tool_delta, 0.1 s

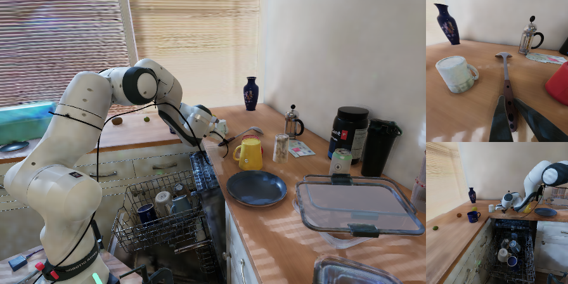R 49 499 1142, 64 66 39, 52 0 -85, 18. Camera 517, -2 40 92, 100 4 0

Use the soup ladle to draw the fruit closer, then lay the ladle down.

R507501493500500500482
